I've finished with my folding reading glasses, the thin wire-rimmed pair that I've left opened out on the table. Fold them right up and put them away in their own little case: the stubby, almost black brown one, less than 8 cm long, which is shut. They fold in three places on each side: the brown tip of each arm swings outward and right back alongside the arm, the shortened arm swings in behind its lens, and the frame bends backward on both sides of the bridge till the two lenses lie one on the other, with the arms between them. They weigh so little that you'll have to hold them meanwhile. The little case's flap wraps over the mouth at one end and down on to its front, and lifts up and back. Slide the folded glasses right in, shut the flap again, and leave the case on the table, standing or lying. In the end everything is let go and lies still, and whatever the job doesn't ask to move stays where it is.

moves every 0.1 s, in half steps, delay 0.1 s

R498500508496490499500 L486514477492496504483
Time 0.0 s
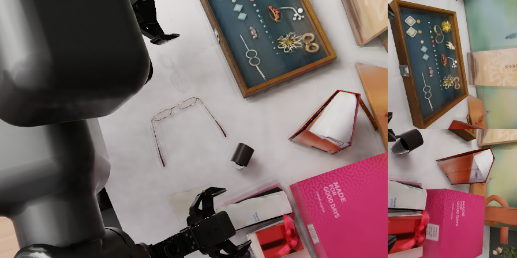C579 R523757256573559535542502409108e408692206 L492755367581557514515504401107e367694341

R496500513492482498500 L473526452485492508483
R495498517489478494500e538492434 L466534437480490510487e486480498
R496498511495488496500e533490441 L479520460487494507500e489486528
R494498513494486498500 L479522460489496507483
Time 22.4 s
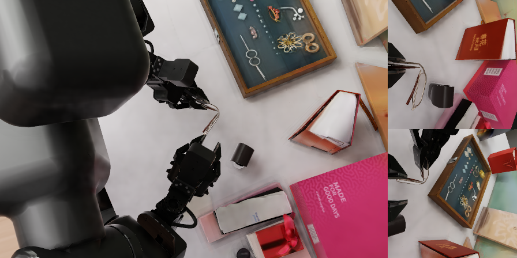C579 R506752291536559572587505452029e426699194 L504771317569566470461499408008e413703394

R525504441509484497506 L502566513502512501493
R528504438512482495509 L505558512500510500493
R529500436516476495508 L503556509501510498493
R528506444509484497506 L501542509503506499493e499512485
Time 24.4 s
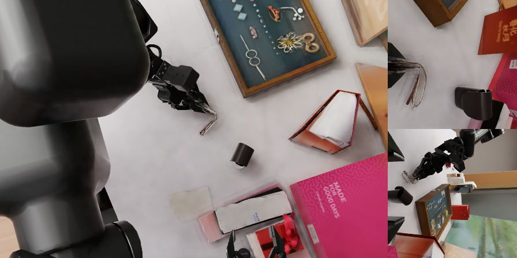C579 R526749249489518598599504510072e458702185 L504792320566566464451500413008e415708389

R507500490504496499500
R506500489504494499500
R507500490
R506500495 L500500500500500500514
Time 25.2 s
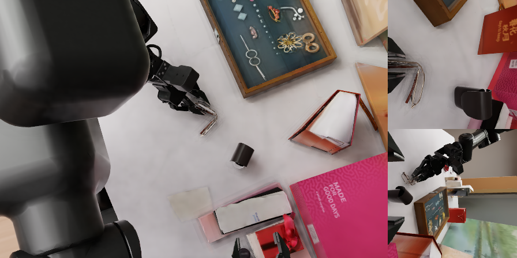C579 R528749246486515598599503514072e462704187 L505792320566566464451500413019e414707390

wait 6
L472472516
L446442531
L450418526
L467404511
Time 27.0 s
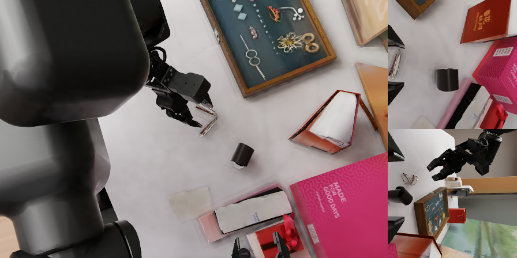C579 R528749246486515598599503514072e462704187 L505768308556576467450499413047e420709388

L531490470
L526494477503500503514
L521498479505498506514
L523492474503498503510
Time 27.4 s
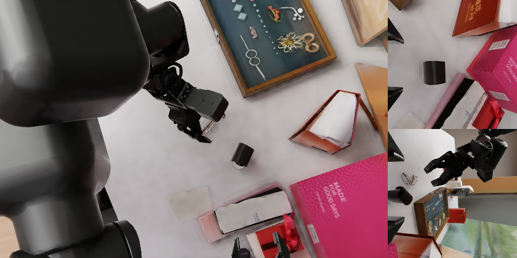C579 R528749246486515598599503514072e462704187 L510766301553579469450499413061e429715379

L518496483503500503500
L515496486
L514496490501498503500
L511498491
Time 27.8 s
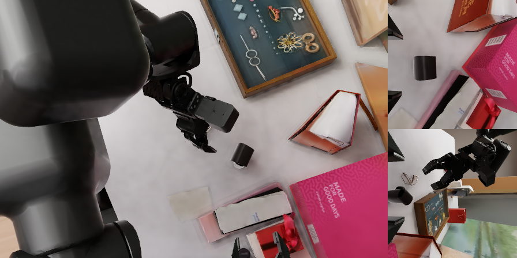C579 R528749246486515598599503514072e462704187 L513765297551581470450499413067e433718372

L511498491502500501500
L511500493
L509498490501500503500
L504500495
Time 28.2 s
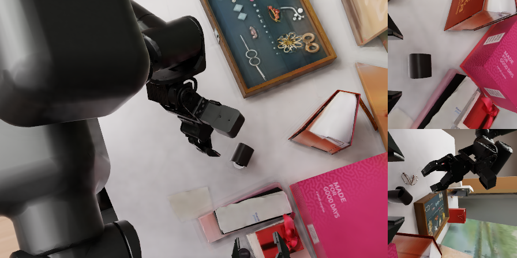C579 R528749246486515598599503514072e462704187 L515765295550582471450499414067e436719369

L506498500
L503500503
hold
hold
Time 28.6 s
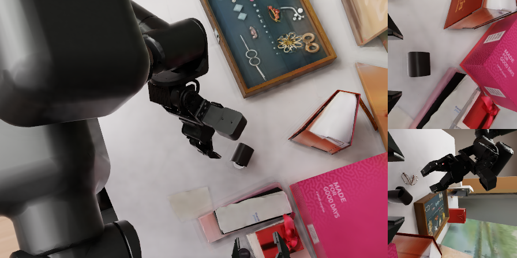C579 R528749246486515598599503514072e462704187 L515765294549582471450499413067e437719367

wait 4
L513524492500492500500
L524542484500488500500
L519548481501490503500
L514540483
L513532485500498500500
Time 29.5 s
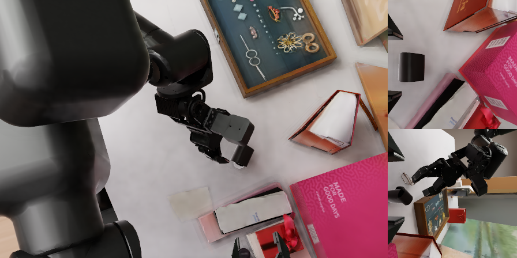C579 R528749246486515598599503514072e462704187 L520773292551582475456500410067e438720363

L513524492
L506516494
L506512494
L506512494
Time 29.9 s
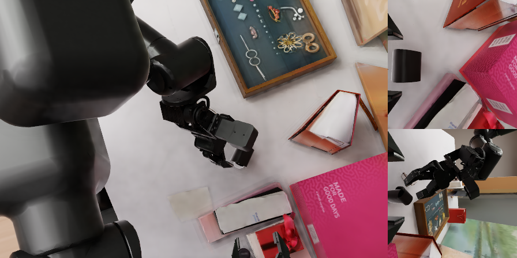C579 R528749246486515598599503514072e462704187 L522776291551582476457500410067e440720362

L506512494e515496505
L508512496e517496507
L509512499
L507512498
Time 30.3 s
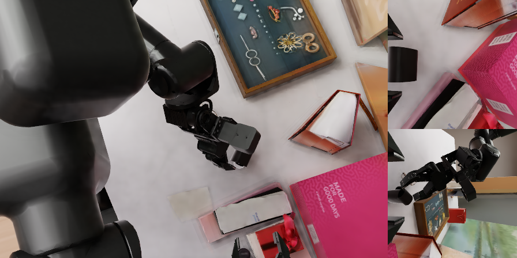C579 R528749246486515598599503514072e462704187 L524778290551582475457500410067e442720362

L503506497
hold
hold
hold
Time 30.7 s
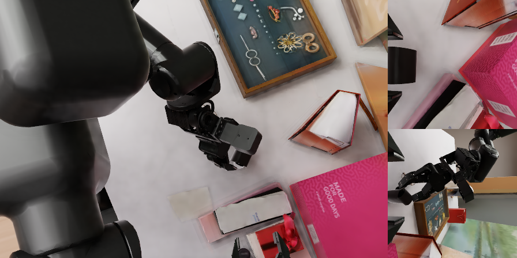C579 R528749246486515598599503514072e462704187 L524780289551582475457500410067e443720362

L501500498500500500495
L501500498500500500495
L500500500500500500495
L500502500500500500495
L500502500500500500495
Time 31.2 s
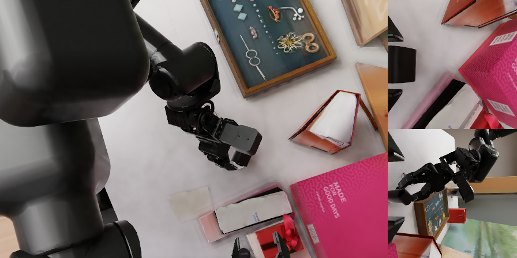C579 R528749246486515598599503514072e462704187 L525779289551582475457500410062e443720362

L500500500500500500495
L500500500500500500495
L500500500500500500495
L500500500500500500495
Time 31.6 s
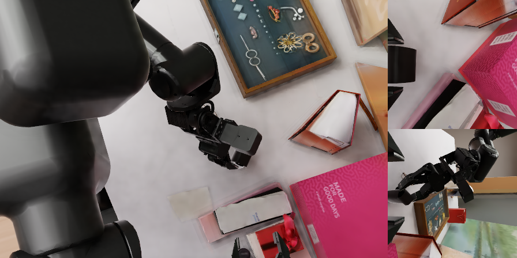C579 R528749246486515598599503514072e462704187 L525780289551582475457500410056e443720362

L500500500500500500495
L500500500500500500495
L500500500500500500495
L500500500500500500495
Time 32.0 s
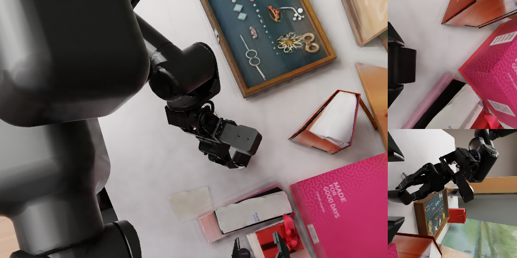C579 R528749246486515598599503514072e462704187 L525780289551582475457500410050e443720362

L500500500500500500495
L500500500500500500495
L500500500500500500495
L496470505500500500508
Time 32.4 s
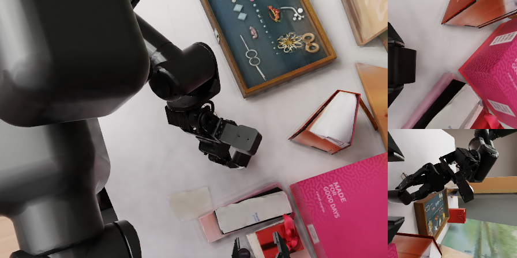C579 R528749246486515598599503514072e462704187 L525780289551582475457500410049e443720362

L494442511
L498424514
L499452510
Re509490490 L497470510492510493500
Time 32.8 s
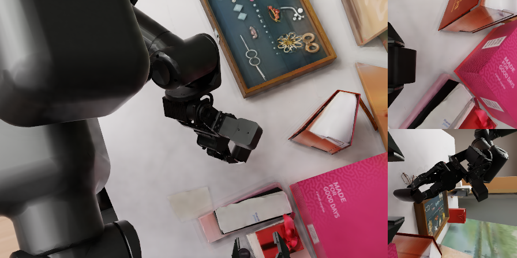C579 R528749246486515598599503514072e462704187 L524769291551582475457500410049e442719364

Re510488488 L489478513487524489500
R496502499 L490474526486528485500
R500502500 L490470526484530484500
L485472527485530487500
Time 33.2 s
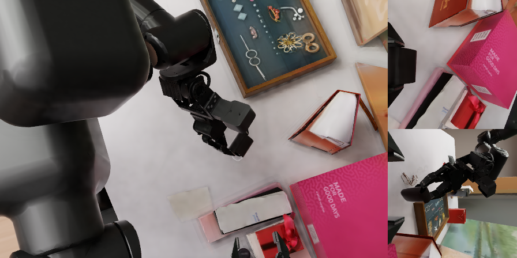C579 R527749246485515598599503514072e462703185 L522764294552575459443495418049e441714377

L484474531485528487500
L482472530484530484500
Re509490490 L481476534485530487500
R493500529503498499500e506496495 L483478528487526489500
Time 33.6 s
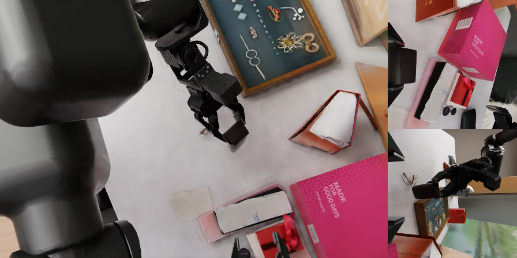C579 R528749246486515598599503514072e463703185 L518758299548563439425492434049e437705393

R482504557 L487482527489520488500
R479502567503496499500 L488486524490518491500
R479502565504494501500 L488488524492518493500
R480502569504494501500 L490484524490520491500
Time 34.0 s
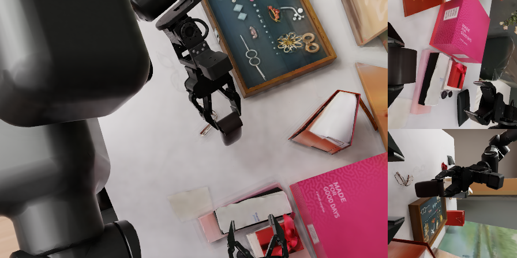C579 R525750256484514598599502516072e463703186 L516754304541554426415493447049e433698401

R483500568 L490486524490518491500
R481500565504496499500 L490488524490518493500
R480502569 L488486524490520493500
R483502566504498499500 L492486525490518491500
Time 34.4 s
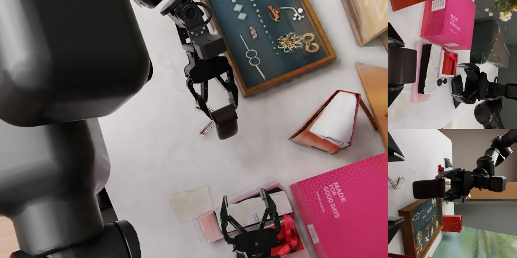C579 R522750269481513597598502519072e462706190 L513750308533545417408495461049e431694404

R481500565504496499500 L492486525490516491500
R481500567 L492484525490518491500
R482498564504496499500 L494486525492516493500
R488500538 L499492516495508494500
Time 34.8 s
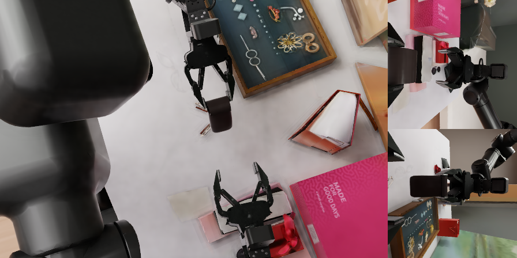C579 R518751282479511597598501521072e461710194 L510747312523536410403499475049e431693405

R492500531 L501498509
R492502531
R490500532502498501500
R492500525
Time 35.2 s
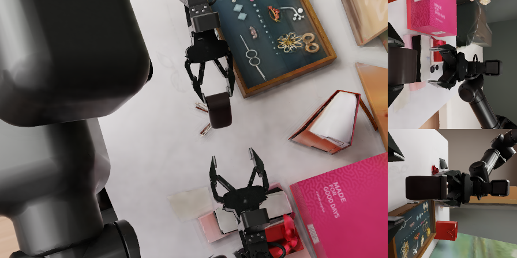C579 R516751289478510597598501522072e461712197 L510746313522535409403500477049e431693405

R495500522
R495500517502498501500
R495498515
R495500515
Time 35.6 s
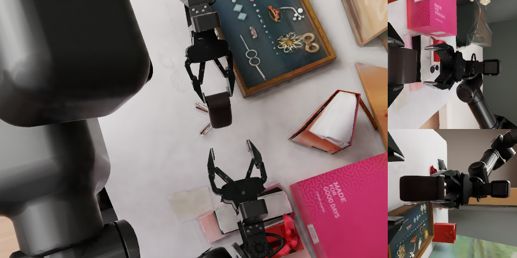C579 R515751293477509597597501523072e462713199 L510746314522535409403500477049e431693405

R495500515
R496500513
R498500508
R499500504
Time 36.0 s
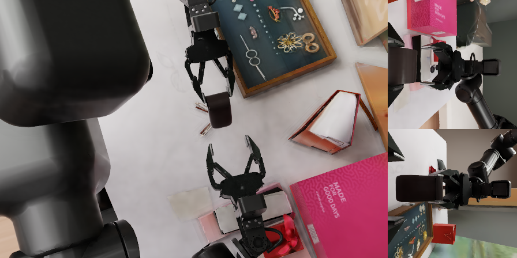C579 R515751295477509597597501523072e462714200 L510746314522535409403500477049e431693405

hold
hold
hold
hold
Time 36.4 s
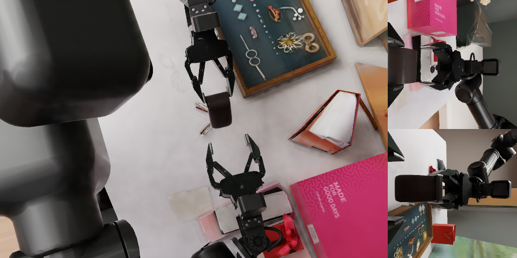C579 R515751296477509597597501523072e462714201 L510746314522535409403500477049e431693405

hold
R493502521499502497500
R488502538497502495500
R483500539497500495500
R488500532
R492500527
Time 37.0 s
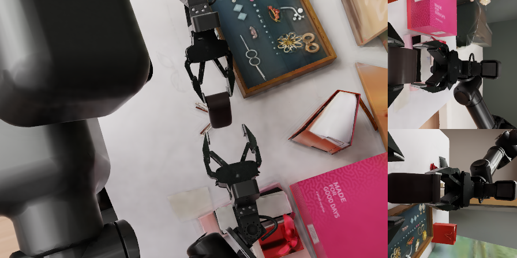C579 R513752302479511597598498522072e461715202 L510746314522535409403500477049e431693405

R492500525
R495500517500502500500
R495500515500502500493
R495502515500500500493
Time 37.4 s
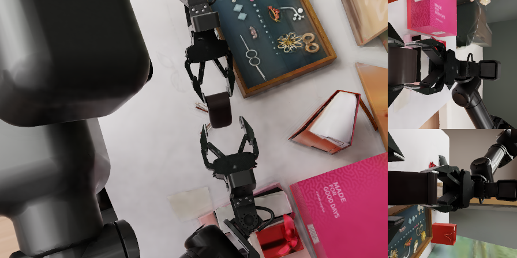C579 R512752306479512597598498521071e461715204 L510746314522535409403500477049e431693405

R495504515500500500494
R497502516
R496502513
R497500510500500500460
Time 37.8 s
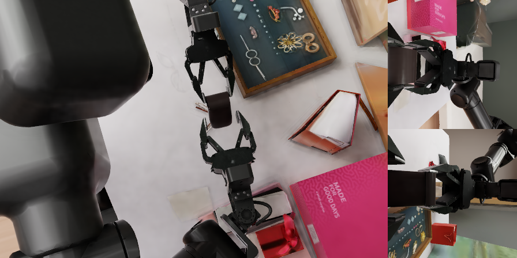C579 R511752309480512597598498521065e460716206 L510746314522535409403500477049e431693405

R499500504500500500460
R499500502500498500460
R499500502500498500460
R500500500500500500460
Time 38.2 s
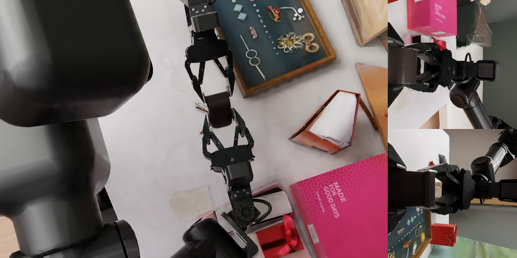C579 R511752309479512597598498521049e460716206 L510746314522535409403500477049e431693405

R498500499500500500460
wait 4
L500488500506504500500
L501474503513506500500
L503464499519504500500
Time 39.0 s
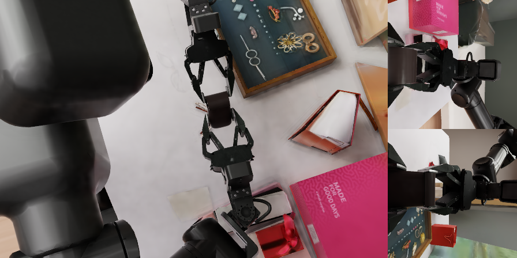C579 R511752309479511597598498521049e460716206 L510745314520538410403500478049e431692406

R503504499 L504460493523502501500
R503506497 L507456483523502501500
L509458480523502501500
L508464473521502500500
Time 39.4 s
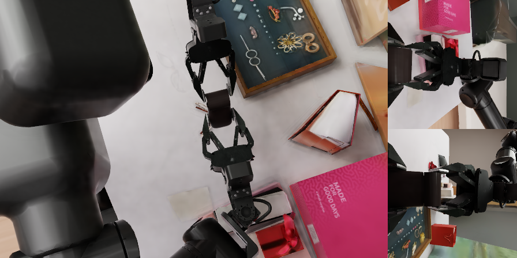C579 R511752309479512597598498521049e460716206 L510741313518554418402500478049e434687409

L508466467521502500500
L508474463523502501500
R497496503 L508480461523502501500
R497496503 L508488463522502503500
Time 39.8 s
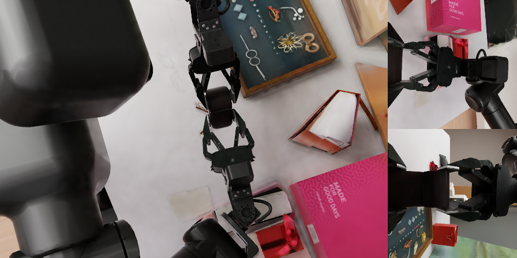C579 R511753309479512597598498521049e460716206 L511737308516568429402501478049e444688407

R499496502 L507496464522502503500
R499496502 L508502469520502502500
R499496502 L506506475518502502500
L505506483514500502500
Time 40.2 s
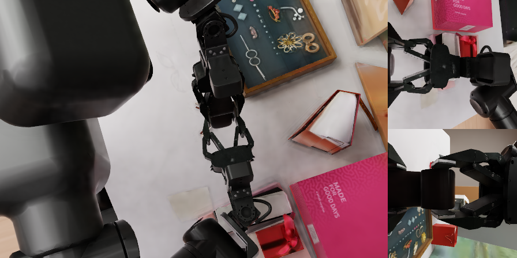C579 R511753309479512597598498521049e460716206 L512738302514579440402501479049e456690400

L505504491508500501500
L504506493508500501500
L504510495510500501500
L504512493512500502500
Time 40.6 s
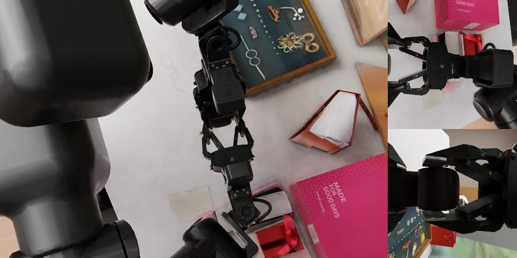C579 R511752309479512597598498521049e460716206 L513739300513583446402502479049e463692395

L504512495512500502500
L503510497510500501500
L503506499504500501517
L502504501502500501517
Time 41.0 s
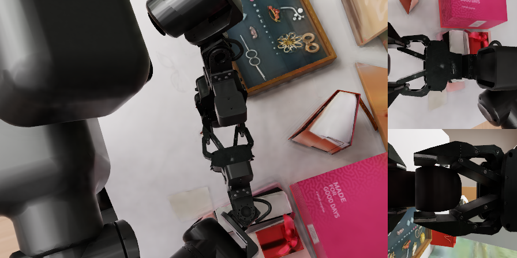C579 R511752309479512597598498521049e461716206 L513741299512587451402502480051e467692391

L501502503502500501512
hold
hold
hold
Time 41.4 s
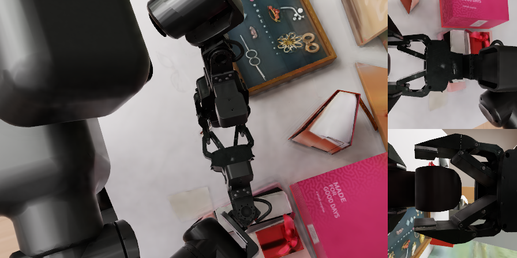C579 R511752309479512597598498521049e461716206 L513741299511587452402502480065e468692391

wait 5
L495474515
L492450531
L498434539
L500458525
R502502486498504499490 L491480535
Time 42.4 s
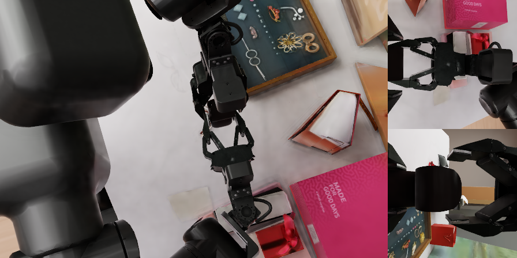C579 R511752309479512597598498521049e460716206 L512733304511587452402501480065e466688395

R502502473497508501490 L476494555
R502502467497508501490 L476496564e444454564
R501502469497508501490 L472506560e439454560
R504500468498508499490 L472516562
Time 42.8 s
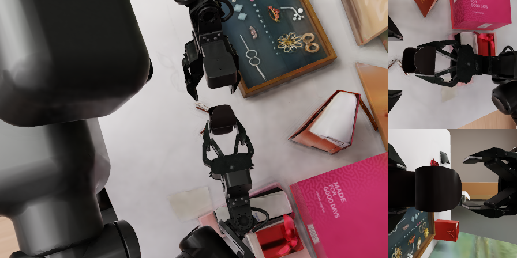C579 R512753305484513598599499517049e458715203 L507731314511587452402501480065e458682404

R501500469498508499490 L466522561
R504500461496510499490 L470530543498490499500
R504500455496512501490 L474540529497480497500
R505500451496512501490 L477544512495470496507
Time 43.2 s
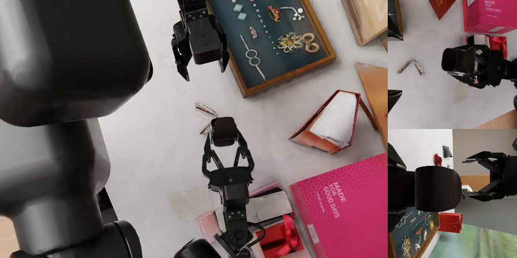C579 R513753296492516598600499509049e454711197 L502737326517586452404504473065e443677412

R504500453496512501490 L482542503494464494507
R504500453496512501490 L487544494492464493509
R502500453496512501490 L487548489491464495506
R503500451496512499490 L488550486493462496507
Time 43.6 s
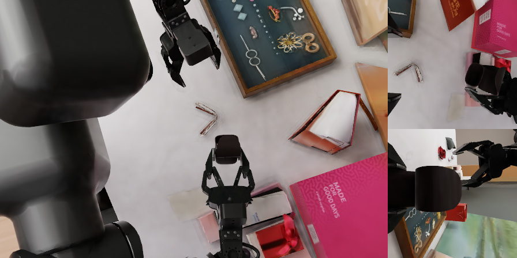C579 R515753288499519598600500501049e450708193 L501744326532583455413507451073e434682411

R505500451496512499490 L488552484493462496505
R503502471497506501490 L488552479491462495507
R499500491 L486554483493462496505
L485556481493464496507
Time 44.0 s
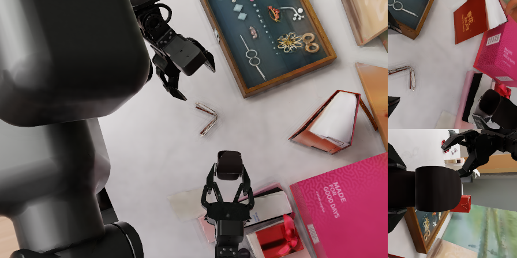C579 R515753281505521598600500495049e447704189 L501754323549579462430509429081e426690407

L485556481493462496505e446548458
L483556482492462498507e446548451
L485554483491462495505
L488556486494462494507
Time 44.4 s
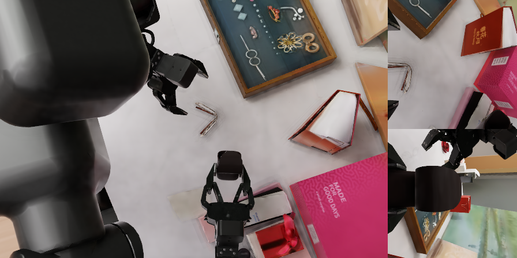C579 R515753281505521598600500495049e447704189 L500764320562574474453509412088e417700398

L481558481492464498505
L483556482493462496507
L484556484493462496505
L483554482492466498508
